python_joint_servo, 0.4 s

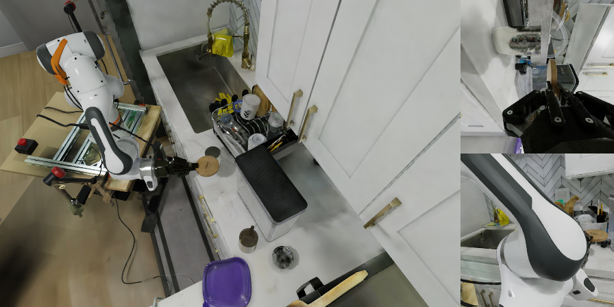R joints -59 9 12 -139 117 105 -64, 547 -278 123, 98 22 1, -1 0 100, 11. Camera 796 -838 1092, -10 55 -83, 98 18 -1
arm.servo_j([-1.023, 0.162, 0.202, -2.426, 2.043, 1.834, -1.111])
arm.gripper.move(0.011)

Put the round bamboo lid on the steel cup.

arm.servo_j([-0.988, 0.063, 0.225, -2.542, 2.054, 1.821, -1.111])
arm.gripper.move(0.000)
